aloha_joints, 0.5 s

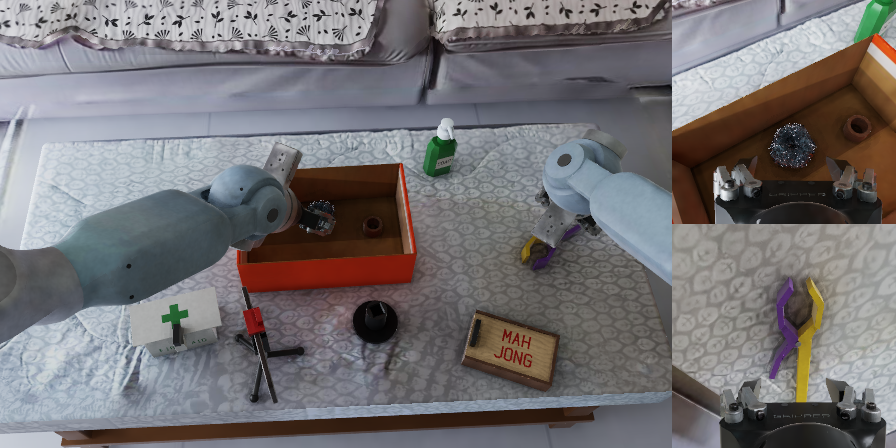R joints 25 48 -80 61 -31 12 -52, 671 -439 58, 35 -31 -89, 67 74 0, 71. L joints -28 -71 83 -67 -113 31 -19, 687 15 70, 46 -25 -85, -49 -87 -1, 76. Camera 116 -3 967, 52 -2 -85, -5 -100 0
[-0.495, -1.234, 1.452, -1.161, -1.975, 0.539, -0.336, 0.74, 0.441, 0.832, -1.401, 1.057, -0.536, 0.217, -0.904, 0.69]

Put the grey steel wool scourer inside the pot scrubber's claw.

[-0.438, -1.321, 1.470, -1.006, -1.939, 0.524, -0.259, 0.73, 0.377, 0.888, -1.411, 0.925, -0.548, 0.243, -0.822, 0.70]
